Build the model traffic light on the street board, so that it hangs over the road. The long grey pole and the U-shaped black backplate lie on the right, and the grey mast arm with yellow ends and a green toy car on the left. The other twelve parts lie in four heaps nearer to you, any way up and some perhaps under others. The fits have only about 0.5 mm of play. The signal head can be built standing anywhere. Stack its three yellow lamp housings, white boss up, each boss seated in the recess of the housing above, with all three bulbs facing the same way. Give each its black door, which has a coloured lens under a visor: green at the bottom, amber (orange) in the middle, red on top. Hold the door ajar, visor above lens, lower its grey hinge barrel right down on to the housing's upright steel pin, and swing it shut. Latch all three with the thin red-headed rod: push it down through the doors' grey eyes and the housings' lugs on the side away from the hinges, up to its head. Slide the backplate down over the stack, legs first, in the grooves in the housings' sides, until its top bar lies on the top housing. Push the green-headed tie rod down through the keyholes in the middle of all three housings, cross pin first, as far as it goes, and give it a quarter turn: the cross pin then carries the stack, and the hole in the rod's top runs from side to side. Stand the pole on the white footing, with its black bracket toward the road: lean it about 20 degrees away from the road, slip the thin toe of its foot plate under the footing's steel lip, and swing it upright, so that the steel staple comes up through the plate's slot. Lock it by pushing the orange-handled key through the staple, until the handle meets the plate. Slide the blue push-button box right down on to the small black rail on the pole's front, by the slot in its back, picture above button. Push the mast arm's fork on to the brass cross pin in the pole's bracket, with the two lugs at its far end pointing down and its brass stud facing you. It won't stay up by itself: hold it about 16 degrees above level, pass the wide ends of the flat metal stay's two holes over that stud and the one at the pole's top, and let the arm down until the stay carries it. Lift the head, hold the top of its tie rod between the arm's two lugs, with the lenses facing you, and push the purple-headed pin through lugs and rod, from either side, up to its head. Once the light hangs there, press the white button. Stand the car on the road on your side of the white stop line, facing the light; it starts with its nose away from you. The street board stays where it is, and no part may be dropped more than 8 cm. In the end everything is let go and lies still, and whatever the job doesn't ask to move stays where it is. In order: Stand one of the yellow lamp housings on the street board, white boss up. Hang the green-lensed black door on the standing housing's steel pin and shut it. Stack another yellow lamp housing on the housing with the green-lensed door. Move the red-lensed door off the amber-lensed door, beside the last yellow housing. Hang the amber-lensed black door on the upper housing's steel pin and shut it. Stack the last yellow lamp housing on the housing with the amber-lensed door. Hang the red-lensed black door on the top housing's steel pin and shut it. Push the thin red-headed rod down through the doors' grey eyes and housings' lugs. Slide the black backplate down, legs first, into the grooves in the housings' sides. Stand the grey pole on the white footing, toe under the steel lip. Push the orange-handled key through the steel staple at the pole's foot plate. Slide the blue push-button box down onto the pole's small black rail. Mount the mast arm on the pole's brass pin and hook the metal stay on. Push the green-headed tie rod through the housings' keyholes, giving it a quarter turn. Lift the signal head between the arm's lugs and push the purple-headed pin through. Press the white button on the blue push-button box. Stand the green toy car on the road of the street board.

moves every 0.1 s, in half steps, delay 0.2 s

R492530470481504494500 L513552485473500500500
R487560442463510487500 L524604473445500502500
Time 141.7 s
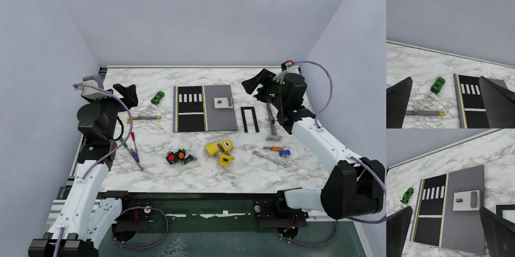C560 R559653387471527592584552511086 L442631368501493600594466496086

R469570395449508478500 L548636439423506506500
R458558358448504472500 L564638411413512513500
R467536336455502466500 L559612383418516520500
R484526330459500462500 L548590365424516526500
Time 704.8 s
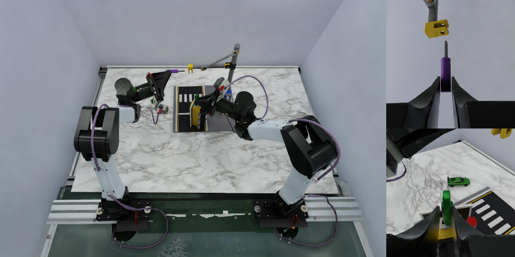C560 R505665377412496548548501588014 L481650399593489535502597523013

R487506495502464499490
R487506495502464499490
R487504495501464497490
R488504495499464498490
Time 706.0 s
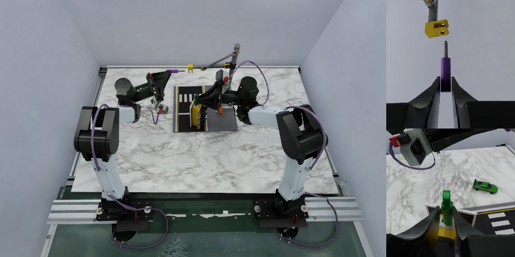C560 R506665377401496511511501599014 L481650399593489535502597523013

R495502512
R495502512
R495502512
R495502512
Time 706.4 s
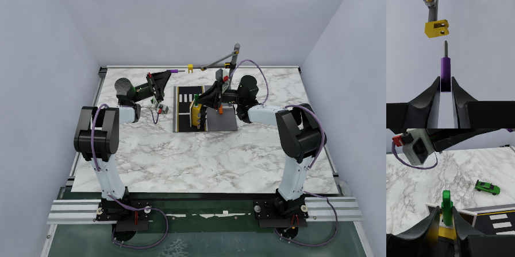C560 R506665377400496509509502600014 L481650399593489535502597523013

R494502510
R495502509
R495504507
R496502506
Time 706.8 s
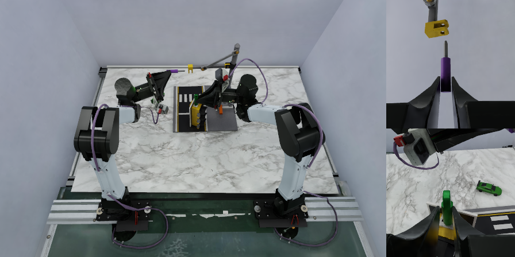C560 R505665378400496506506502600014 L481650399593489535502597523013

R498502505
R501502506
R501502506
R500502504
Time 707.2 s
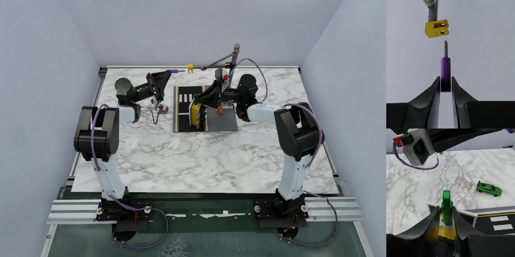C560 R505665378400496506506502600014 L481650399593489535502597523013

R500502504
R500502504
R501502506
R500502504
R501502506
R500502504
R500502504
R500502504
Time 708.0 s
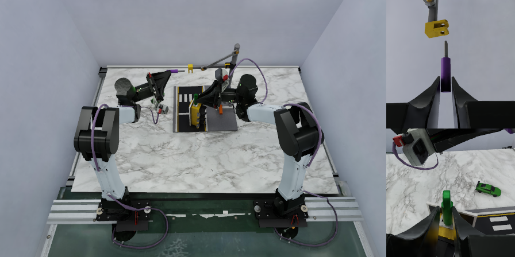C560 R505665378400496506506501600014 L481650399593489535502597523013

hold
hold
hold
hold
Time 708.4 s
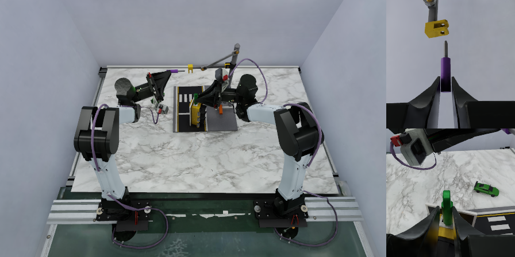C560 R505665379400496508508500600014 L481650399593489535502597523013

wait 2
R500502500500502500490
hold
R500502500500508500490
R502502499500512500490
R503502496500514500490
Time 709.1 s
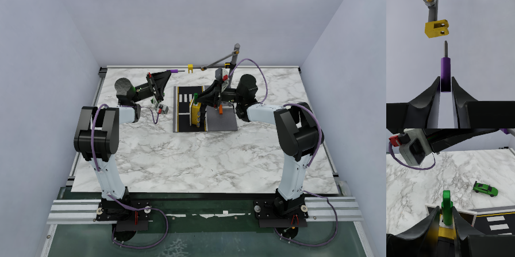C560 R505665379401496509509500600014 L481650399593489535502597523013

R503502492497516499490
R502502490497518499490
R502502490496518497490
R502502490496518497490
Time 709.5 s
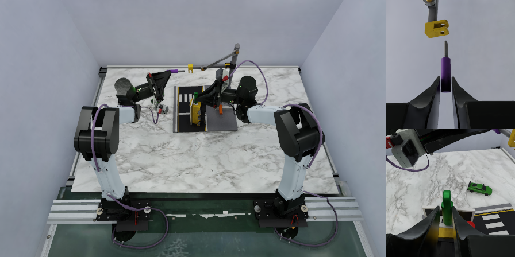C560 R505665380401495516516499599014 L481650399593489535502597523013

R502502490496518497490
R502504490496518497490
R502504490496516497490
R502504490496514497490
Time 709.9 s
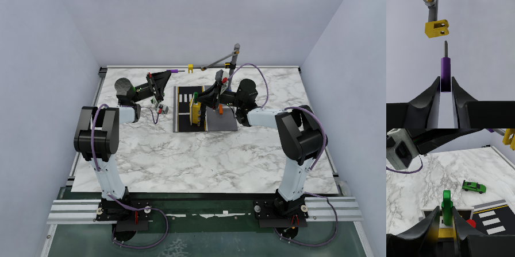C560 R505665380403495525525499597014 L481650399593489535502597523013

R504504489496512497490
R503504488496510497490
R503504488496508497490
R503504488
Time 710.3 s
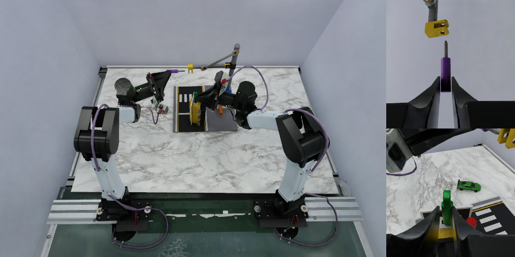C560 R505665381405495532532499595014 L481650399593489535502597523013

R505504487
R504504485
R503504483
R503504483
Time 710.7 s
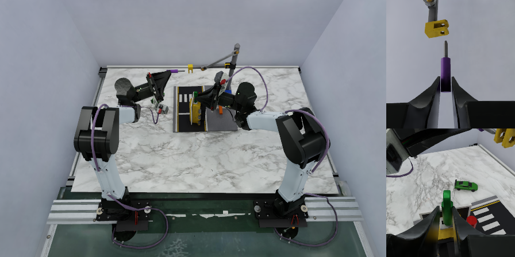C560 R505665381406495534535499594014 L481650399593489535502597523013

R502504486496494497490
R502504486495494498490
R498504487494492501490
R497502486494492501490
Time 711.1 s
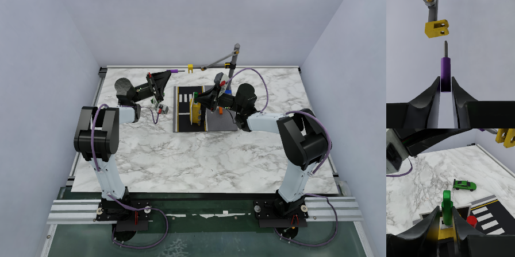C560 R505665380407495536536497593014 L481650399593489535502597523013

R497502488494494501490
R497502490494494501490
R497500490494494501490
R497502490496494502490
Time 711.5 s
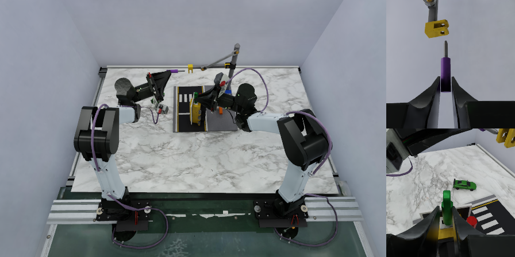C560 R505665380407496536536497593014 L481650399593489535502597523013

R498502492496496502490
R499502494
R497502495496496502490
R497502495496496500490
